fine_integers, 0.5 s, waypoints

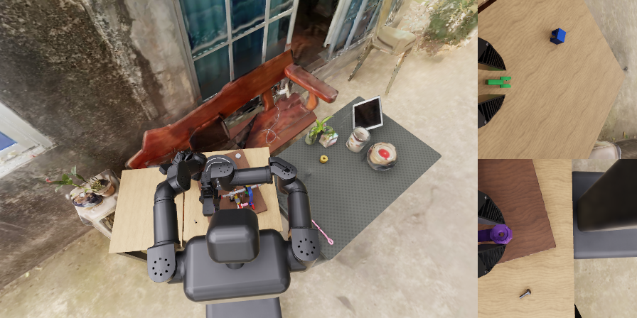R 286 103 112, -22 0 -98, 2 100 -1, 22. L 432 347 68, -47 53 -71, 76 66 -1, 29. Camera -93 -20 1300, 49 -3 -87, -9 -100 -2
28639,10286,11225,-372,-29179,93,2218,43188,34749,6756,-10001,-21799,-3988,2875

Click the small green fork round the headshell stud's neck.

28915,9657,11344,-257,-29230,825,0,43202,34753,6761,-10007,-21795,-3999,2830
